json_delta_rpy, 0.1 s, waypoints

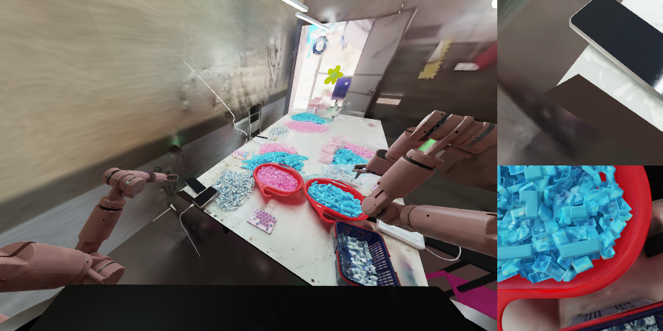R 488 -501 290, 35 -27 -90, -60 -80 1, 81. L 628 446 180, 73 2 -69, 2 -100 0, 81. Base. Camera 57 2 704, 80 1 -61, 1 -100 0

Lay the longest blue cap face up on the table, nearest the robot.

{"right": {"position": {"x": -0.5, "y": -0.8, "z": -0.2}, "rotation": {"roll": -0.6, "pitch": 0.1, "yaw": 0.2}}, "left": {"position": {"x": 0.4, "y": 0.1, "z": 0.4}, "rotation": {"roll": -0.1, "pitch": -0.8, "yaw": -0.3}}, "base": {"forward": 19.5, "left": -3.4, "turn_left": 1.6}}
